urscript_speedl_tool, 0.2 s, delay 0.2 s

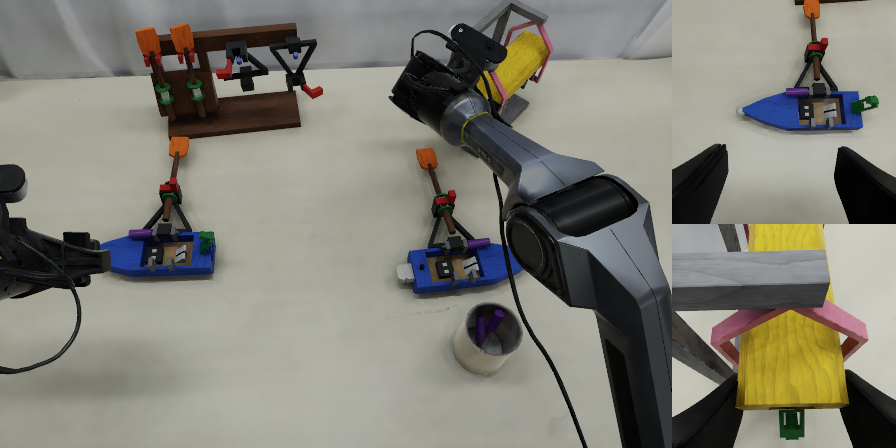R 211 606 575, 48 71 52, 75 -1 -67, 58. L -289 516 277, 1 81 59, 100 -1 0, 69. Camera 713, 1 85 52, 100 -2 0

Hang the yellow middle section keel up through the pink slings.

speedl(in_tool([-0.017, -0.001, 0.018, 0.00, 0.00, 0.00]), a=5) # right
rq_move(138) # right
speedl(in_tool([-0.003, 0.000, 0.001, 0.00, 0.00, 0.00]), a=5) # left
rq_move(75) # left
